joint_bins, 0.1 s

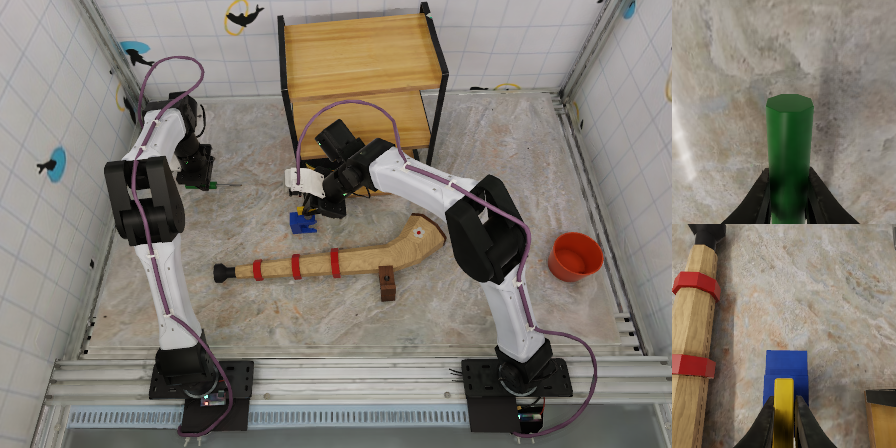R joints 42 123 100 -38 -30 -45, 331 100 109, -1 63 -77, 100 7 4, 11. L joints 5 132 110 -67 0 -83, 448 355 44, 2 1 -100, 100 -2 2, 18. Camera -179 5 951, 49 3 -87, 0 -100 -4

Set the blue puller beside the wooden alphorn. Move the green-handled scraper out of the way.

128 128 128 128 128 128 0 126 130 131 128 128 115 9
